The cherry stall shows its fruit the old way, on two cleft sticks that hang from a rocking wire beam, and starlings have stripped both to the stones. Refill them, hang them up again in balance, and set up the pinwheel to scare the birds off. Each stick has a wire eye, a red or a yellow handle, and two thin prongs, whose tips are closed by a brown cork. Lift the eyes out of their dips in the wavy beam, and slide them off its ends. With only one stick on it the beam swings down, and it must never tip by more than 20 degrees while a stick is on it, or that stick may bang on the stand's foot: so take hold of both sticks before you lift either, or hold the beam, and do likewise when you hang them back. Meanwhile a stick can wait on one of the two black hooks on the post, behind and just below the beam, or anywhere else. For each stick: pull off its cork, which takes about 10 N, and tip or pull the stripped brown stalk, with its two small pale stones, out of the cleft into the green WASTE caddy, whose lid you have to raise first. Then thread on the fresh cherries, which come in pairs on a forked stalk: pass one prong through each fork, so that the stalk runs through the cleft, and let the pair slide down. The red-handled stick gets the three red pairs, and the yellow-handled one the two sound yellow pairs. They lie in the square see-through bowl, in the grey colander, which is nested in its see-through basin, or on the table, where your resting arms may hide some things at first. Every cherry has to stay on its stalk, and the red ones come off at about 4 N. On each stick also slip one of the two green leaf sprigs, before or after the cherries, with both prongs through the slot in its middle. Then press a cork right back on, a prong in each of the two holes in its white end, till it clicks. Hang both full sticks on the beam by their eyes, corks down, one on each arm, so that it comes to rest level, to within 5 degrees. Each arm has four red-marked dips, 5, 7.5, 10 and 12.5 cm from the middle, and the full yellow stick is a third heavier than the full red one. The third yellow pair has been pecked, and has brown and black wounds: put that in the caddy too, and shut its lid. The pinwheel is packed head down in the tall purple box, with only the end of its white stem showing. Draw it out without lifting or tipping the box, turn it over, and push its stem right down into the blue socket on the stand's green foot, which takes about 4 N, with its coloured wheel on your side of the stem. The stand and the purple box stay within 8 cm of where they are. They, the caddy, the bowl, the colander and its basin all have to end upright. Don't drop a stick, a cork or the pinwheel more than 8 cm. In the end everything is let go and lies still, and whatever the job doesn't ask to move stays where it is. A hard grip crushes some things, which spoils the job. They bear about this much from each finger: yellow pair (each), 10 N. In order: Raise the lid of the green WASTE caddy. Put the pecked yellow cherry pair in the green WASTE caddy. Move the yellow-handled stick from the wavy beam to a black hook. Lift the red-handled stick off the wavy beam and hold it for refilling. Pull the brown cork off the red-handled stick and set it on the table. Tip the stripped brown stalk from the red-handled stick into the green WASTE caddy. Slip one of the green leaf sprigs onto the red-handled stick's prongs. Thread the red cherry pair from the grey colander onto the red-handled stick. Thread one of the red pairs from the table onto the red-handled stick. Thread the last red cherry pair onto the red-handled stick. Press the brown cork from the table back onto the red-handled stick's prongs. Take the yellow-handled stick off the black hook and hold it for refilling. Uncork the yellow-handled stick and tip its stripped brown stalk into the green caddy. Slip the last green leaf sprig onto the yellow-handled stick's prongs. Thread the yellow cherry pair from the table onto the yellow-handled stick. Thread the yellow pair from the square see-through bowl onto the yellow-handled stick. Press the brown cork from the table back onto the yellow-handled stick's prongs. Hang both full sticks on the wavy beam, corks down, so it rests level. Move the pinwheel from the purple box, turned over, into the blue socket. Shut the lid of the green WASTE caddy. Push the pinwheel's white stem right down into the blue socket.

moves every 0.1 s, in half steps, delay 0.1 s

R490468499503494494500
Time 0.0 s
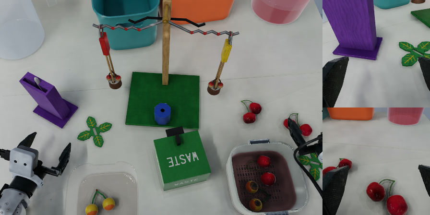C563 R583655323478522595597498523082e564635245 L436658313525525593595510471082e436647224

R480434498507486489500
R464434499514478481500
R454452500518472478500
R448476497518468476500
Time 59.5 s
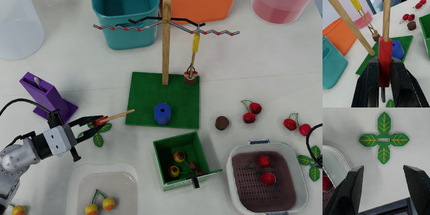C563 R587655292504597524596502473047e570593250 L471637314585515550537550422011e420627247

R501506494
R500504496
hold
hold
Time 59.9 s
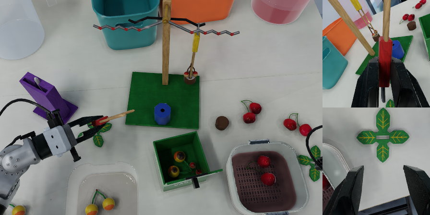C563 R588656292505597522596501473047e570594251 L471637314585515550537550422011e420627247

hold
hold
R502530504 L500500500500500500504
R505560507
R507558511
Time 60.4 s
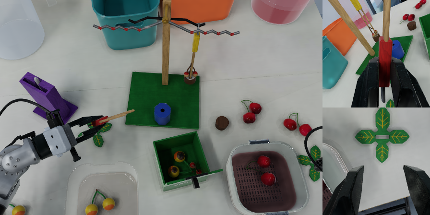C563 R588661292505598520597500475047e570595252 L471637314585515550537550422012e420627247

R509546511
R509540509506502501500
R506540505
R506534505
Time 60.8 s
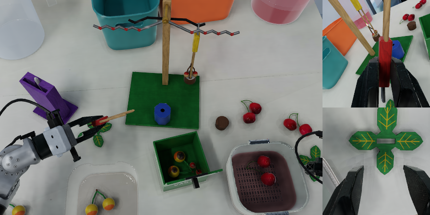C563 R588670291505598519597500475047e569598256 L471637314585515550537550422012e420627247

R503514510506502501494
R503500514506502499494
R501498506502502498487
R504498502502502498487
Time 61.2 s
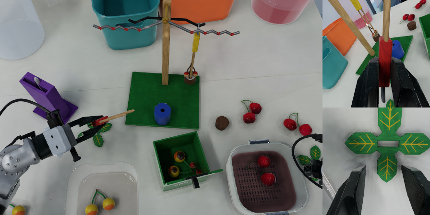C563 R588672293504598522597501475034e569600257 L471637314585515550537550422012e420627247

R504498500502502500487
R506498499500504500487
R506500497500504500487
R504500496500502500490
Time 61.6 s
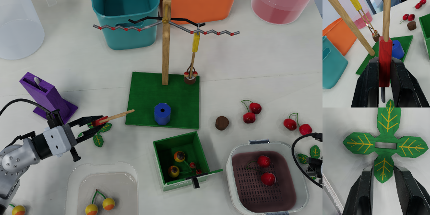C563 R588672293504597522597501474022e569600257 L471637314585515550537550422012e420627247

R502500496500500500491
R502500498500500500494
R502500498500500498504
R499470506508498499500
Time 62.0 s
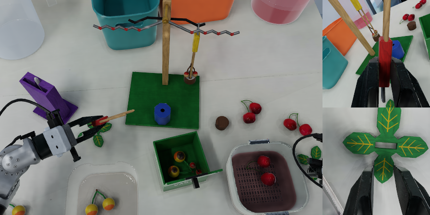C563 R588672293504597522597502474022e570600255 L471637314585515550537550422012e420627247

R499440512516494497500
R499428516518494498500
R494432524524488496500 L500498500502490500500
R491430531531484495500 L500498500504482502500
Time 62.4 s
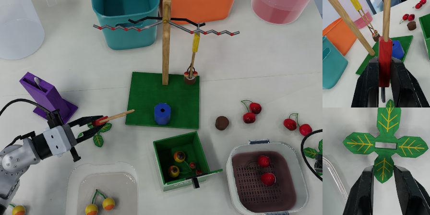C563 R589662295504594533597504476022e571596249 L471637314584514552539550423012e420626247

R493446528527488494500 L502498500502484504500
R479446532526482496500 L502494502504484504500
R469438535528476499500 L500494504504480504500
R473442530526480498500 L500496502504482504500
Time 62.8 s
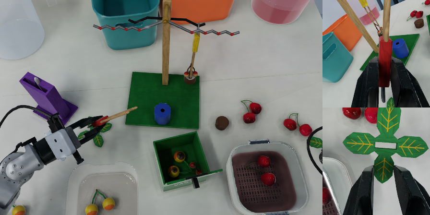C563 R587651299502587550599506486022e572594242 L471637314577516562547552429012e418625243

R453452528518474504500 L500494502504482504500
R435456526511466507500 L498494502504480504500
R438460522509468507500 L498496502504482504500
R434460518507468507500 L500496502506482505500
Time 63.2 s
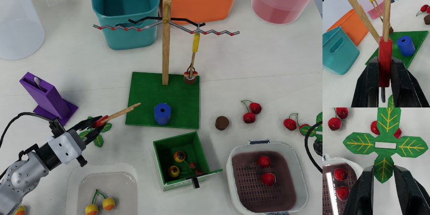C563 R579645302492583555600510500022e572593240 L471636314570516569553553434012e417624241

R426460517507466509500 L498496504506480505500
R432462516505468509500 L498496502504482504500
R432462516505466509500 L498496502504480504500
R426460517505464509500 L496496502503478506500
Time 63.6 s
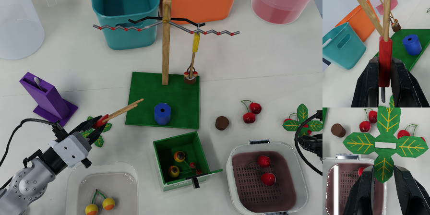C563 R569640303478581554597515517022e572593240 L471636315562516577559555441012e416624240

R434464516507468509500 L496498500503482506500
R430462516507466509500 L498498500503482506500
R424460515507464509500 L496498500503480506500
R430462516505468507500 L498500500504482504500
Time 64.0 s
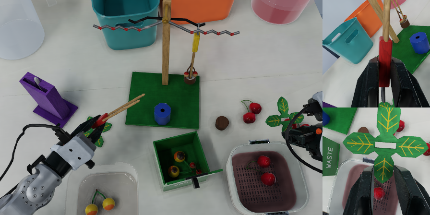C563 R557634305461578549590521538022e571592243 L470635315551516585565558450012e417625240

R430460514505468509500 L500500500504482504500
R426458515507464511500 L500500500504480504500
R434460514507468509500 L500500498503482506500
R434460514507468509500 L500498500504488504500
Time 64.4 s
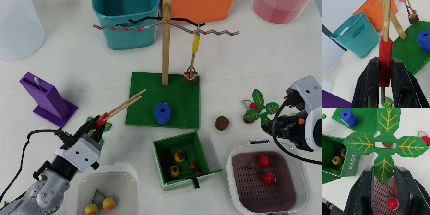C563 R547629306450575543581525552022e570592247 L470635315542516589569559457012e417626240

R428456514509466509500 L500498500502496504500
R434460514507468509500
R433458512509468509500 L502496500
R428456514509466511500e486506543
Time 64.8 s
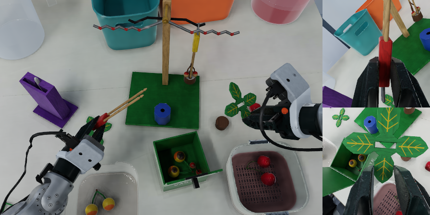C563 R538624307439571534570528566022e569591252 L470635315540516590569560459012e418626241

R435458512509470511500e486506539
R432452514511468511500
R426440515513466513500
R435454512509470511500
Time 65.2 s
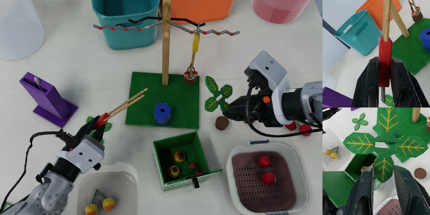C563 R525618309428566521552531580022e565591260 L470635315540516590568560459012e418626241

R441458511509472511500
R445460509509472509500
R443460509509472509500
R457468506507478507500
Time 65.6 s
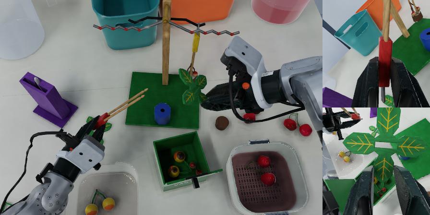C563 R516614311422562511537532587022e561590266 L470635315541516590568560459012e418626241

R465482505506486505500
R468492503506488505500
R468494501506490503500
R472494499506492505500
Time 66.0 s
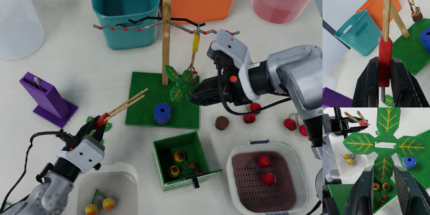C563 R513614312421561508533531589022e558590269 L470635315541516590568560459012e418626241

R472490499506492505500
R470492497504492504500
R470492497504492504500
R474492498504492504500
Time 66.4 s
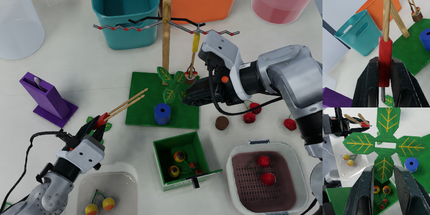C563 R510615312421560506531531590022e557591270 L470635315541516590568560459012e418626241

R480490498506494505500
R484488499506494503500
R488486499504496502500
R488486497504496502500
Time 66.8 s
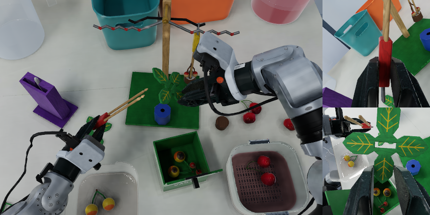C563 R509615312420560505530531590022e557591271 L470635315541516590568560459012e418626241

R490486497504496502500
R490486497504496502500
R492488499
R494492499
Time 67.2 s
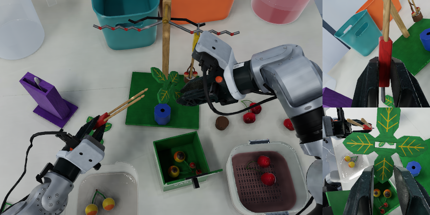C563 R508614312420559505528530591022e556591271 L470635315541516590568560459012e418626241

R498496500
hold
hold
hold
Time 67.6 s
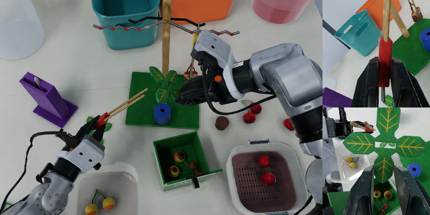C563 R507613312419559505528530591022e556591271 L470635315541516590568560459012e418626241

R489492493504498500500
R479486488506496503500
R473484484506496503500
R483488488
R487490491502498502500
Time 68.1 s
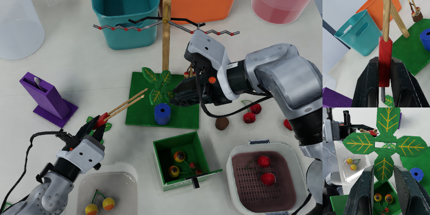C563 R504611310419558505525527593022e556590271 L470635315541516590568560459012e418626241

R489492491502498502500
R487492491
R487492491504498500500
R489492491
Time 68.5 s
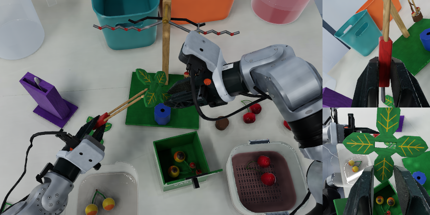C563 R502610309418558505524526593022e556590271 L470635315541516590568560459012e418626241

R487492489504498502500
R493494493
R496496498
hold
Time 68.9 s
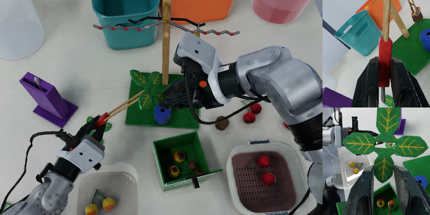C563 R500609307418557505523524594022e556590270 L470635315541516590568560459012e418626241

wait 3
R498504500
R496506500
R492510497
R492510497
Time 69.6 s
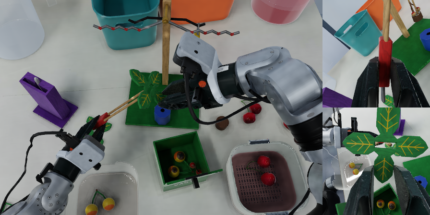C563 R500609308418557506524524594022e556590270 L470635315541516590568560459012e418626241

R492508497
R496504500
R498504498
hold
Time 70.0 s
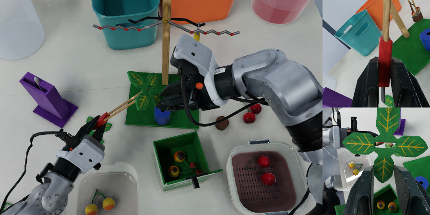C563 R499610307418557506523524594022e556590271 L470635315541516590568560459012e418626241

hold
hold
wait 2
R496504500
R492508501
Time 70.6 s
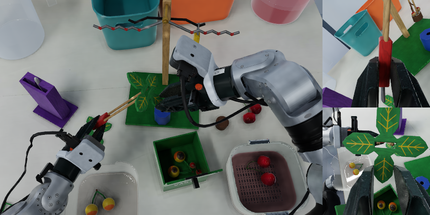C563 R499611307418557505523525594022e556591271 L470635315541516590568560459012e418626241

R488512501
R490508499
R494502497
hold
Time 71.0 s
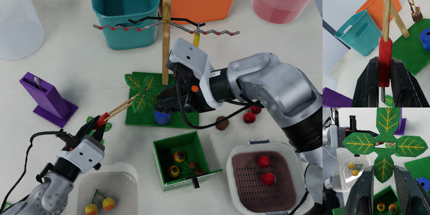C563 R498612307418557505523525594022e556591271 L470635315541516590568560459012e418626241

hold
hold
R496506500
R492510499
R488512499
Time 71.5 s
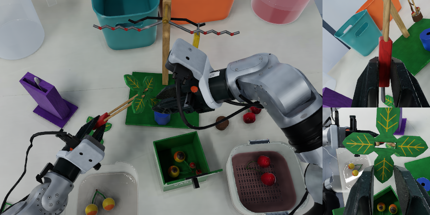C563 R497613307418557506523525594022e556592271 L470635315541516590568560459012e418626241

R486512499
R488510499
R492506499
R496502500
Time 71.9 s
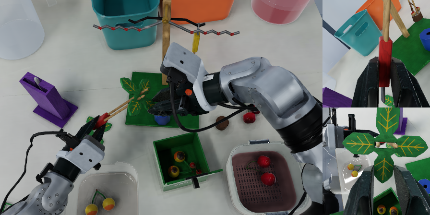C563 R496615307418557505523525594022e556592272 L470635315541516590568560459012e418626241

hold
hold
R498500500500498500524 L500500500500500500490
R498500500500498500524
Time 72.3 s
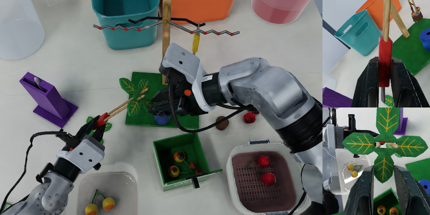C563 R495615307418557505523525594030e556593272 L470635315541516590568560459012e418626241

R500500500500500500515
hold
hold
hold
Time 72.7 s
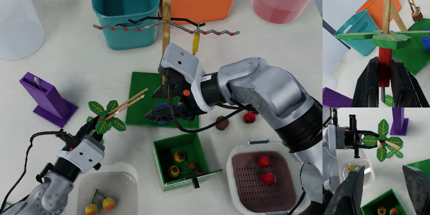C563 R495615307418557505522525594045e556592272 L470635315540516590568560459012e418626241

hold
R524482500500500498500
R546462500498500496500
R562448502
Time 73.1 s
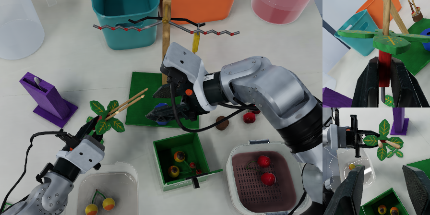C563 R498611307418557505522524595045e556591271 L470635315540516590568560459012e418626241

R546468500498504496500
R551506493497506484500
R558534483496508474500
R558538481497508470500
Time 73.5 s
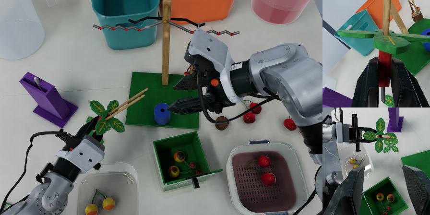C563 R508608306422562507527523594045e559588267 L470635315541516590568560459012e417626241

R558544477497508470500 L500502500500508498490
R560548475497508466500 L500502502498514496490
R558546479497508470500 L498502502498516498490
R556546479497506468500 L498502502498516498490
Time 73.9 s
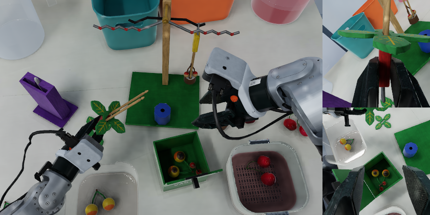C563 R518615302435575511535518592045e563588262 L471635315547515587566559454012e417626240

R562548478495508467500 L498506500496518498490
R558544479497508470500 L496506502496516498490
R560546479497508468500 L496506502496518498490
R564548478497508466500 L496504502496520496490
